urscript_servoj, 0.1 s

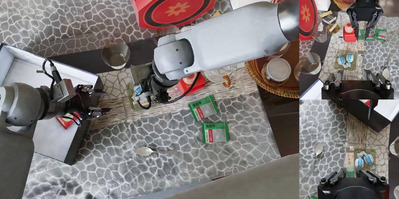R joints 32 59 -105 100 60 -34 -17, 382 -80 153, -1 18 -98, 100 -1 -1, 19. L joints 44 -58 1 -97 12 28 71, 404 43 182, 3 -61 -79, -100 -6 1, 45. Camera 124 11 1200, 24 -8 -97, -31 -95 0
servoj([0.5536, 1.0311, -1.8289, 1.7438, 1.0552, -0.5928, -0.2949]) # right
rq_move(199) # right
servoj([0.7674, -1.0062, 0.0194, -1.6889, 0.2063, 0.4859, 1.2400]) # left
rq_move(125) # left

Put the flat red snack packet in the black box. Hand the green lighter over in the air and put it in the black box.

servoj([0.5571, 1.0578, -1.8251, 1.7312, 1.0741, -0.5994, -0.2865]) # right
rq_move(238) # right
servoj([0.7337, -1.0004, 0.0740, -1.6950, 0.1790, 0.5037, 1.2202]) # left
rq_move(126) # left
